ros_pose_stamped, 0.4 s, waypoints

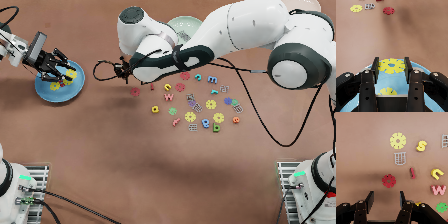R 370 107 90, -1 7 -100, -9 -99 -7, 53. L 412 355 79, -17 -80 -57, -98 20 1, 41. Camera -214 -5 1083, 42 -1 -91, -2 -100 0
right_pose: {position: {x: 0.3704, y: 0.1066, z: 0.0896}, orientation: {x: -0.998, y: 0.043, z: 0.004, w: 0.034}}
right_gripper: {position: 0.0529}
left_pose: {position: {x: 0.4123, y: 0.3553, z: 0.0794}, orientation: {x: 0.564, y: -0.684, z: 0.289, w: 0.361}}
left_gripper: {position: 0.0411}

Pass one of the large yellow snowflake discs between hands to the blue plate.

right_pose: {position: {x: 0.3747, y: 0.1087, z: 0.0726}, orientation: {x: -1.000, y: 0.014, z: -0.001, w: 0.011}}
right_gripper: {position: 0.0531}
left_pose: {position: {x: 0.4119, y: 0.3775, z: 0.0457}, orientation: {x: 0.560, y: -0.698, z: 0.278, w: 0.350}}
left_gripper: {position: 0.0008}
